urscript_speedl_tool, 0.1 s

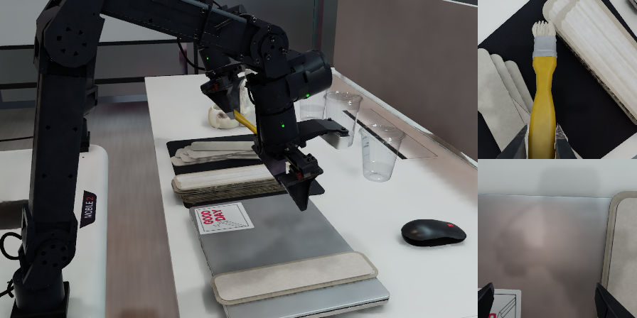R 83 370 717, 23 97 7, 30 0 -96, 80. L -11 347 1043, 33 94 -13, -42 2 -91, 22. Camera 475, 0 40 92, 100 0 0

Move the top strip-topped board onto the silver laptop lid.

speedl(in_tool([0.000, 0.000, 0.000, 0.00, 0.00, 0.00]), a=5) # right
rq_move(25) # right
speedl(in_tool([-0.103, -0.094, 0.017, 0.17, 0.40, -0.34]), a=5) # left
rq_move(255) # left
